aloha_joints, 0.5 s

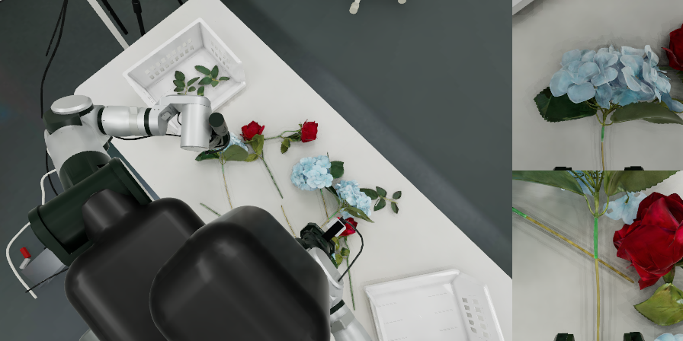R joints -38 -48 70 -115 0 72 -3, 281 -152 98, 49 0 -87, 0 -100 0, 27. L joints -11 60 -16 -131 44 92 -11, 226 296 190, 6 6 -100, 82 -57 2, 27. Camera 153 20 1056, 13 13 -98, 72 -69 0
[-0.193, 1.047, -0.277, -2.285, 0.774, 1.599, -0.192, 0.31, -0.658, -0.844, 1.213, -2.010, 0.003, 1.258, -0.049, 0.31]

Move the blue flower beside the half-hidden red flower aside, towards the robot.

[-0.193, 1.047, -0.277, -2.285, 0.774, 1.599, -0.192, 0.30, -0.670, -0.789, 1.221, -1.850, 0.016, 1.153, -0.048, 0.30]
